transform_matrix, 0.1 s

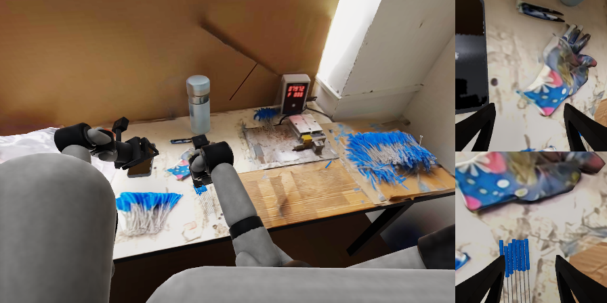R 510 136 59, 46 21 -86, 38 -92 -2, 47. L 559 322 99, 55 -39 -74, 4 -87 49, 62. Base. Camera 66 57 629, 70 1 -72, 1 -100 0
right matrix: 0.803 0.382 0.458 0.510 0.320 -0.924 0.209 0.136 0.503 -0.021 -0.864 0.059; gripper: 0.047
left matrix: 0.832 0.040 0.553 0.559 0.302 -0.869 -0.392 0.322 0.465 0.493 -0.736 0.099; gripper: 0.062
base: 0.000 0.000 0.000

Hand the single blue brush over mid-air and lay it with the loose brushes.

right matrix: 0.806 0.340 0.484 0.515 0.282 -0.940 0.190 0.118 0.520 -0.017 -0.854 0.072; gripper: 0.048
